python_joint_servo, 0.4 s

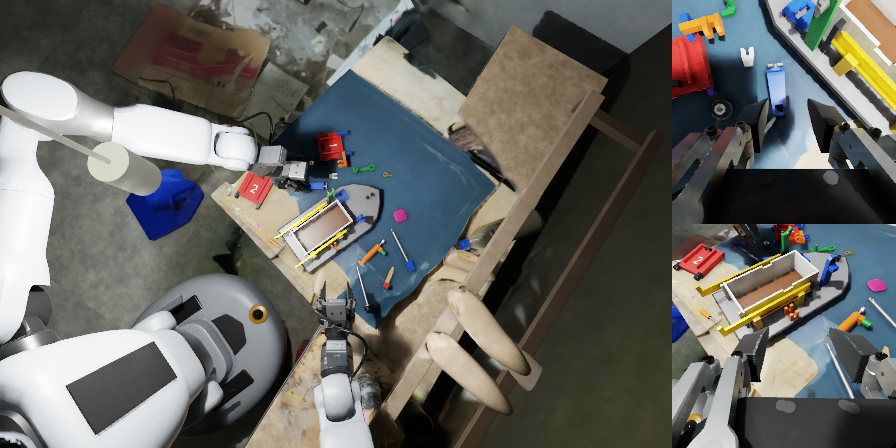R joints 41 41 -121 113 80 11 9, 443 -73 136, 45 63 -63, 82 -58 1, 59. L joints -22 -37 90 -88 -78 22 7, 546 226 50, 35 -35 -87, -69 -73 1, 39. Camera 463 -40 1087, 8 11 -99, 81 -59 0
right.servo_j([0.718, 0.718, -2.107, 1.980, 1.400, 0.200, 0.156])
right.gripper.move(0.059)
left.servo_j([-0.391, -0.648, 1.574, -1.527, -1.367, 0.387, 0.124])
left.gripper.move(0.039)

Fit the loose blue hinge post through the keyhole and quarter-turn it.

left.servo_j([-0.356, -0.666, 1.559, -1.503, -1.418, 0.383, 0.063])
left.gripper.move(0.040)
